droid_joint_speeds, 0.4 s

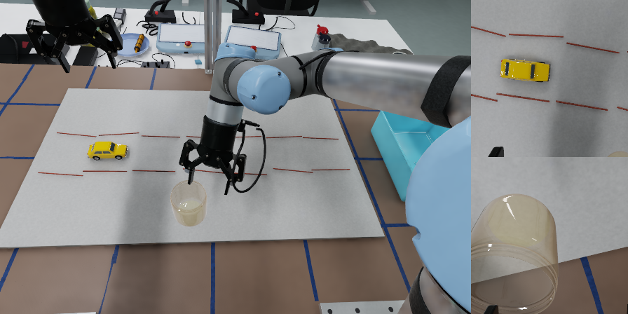R joints 112 -73 101 -95 -71 36, 355 9 138, -45 17 -88, -32 -95 -1, 87. L joints -88 -90 -91 -85 88 -7, 519 249 347, 9 -3 -100, 15 -99 4, 88. Camera 4 2 711, 61 -9 -79, -5 -100 7

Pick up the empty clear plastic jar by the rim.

[0.00, -0.01, 0.00, -0.01, 0.00, 0.01, 0.00, 0.00, 0.00, 0.00, 0.00, 0.00, 0.00, 0.00]
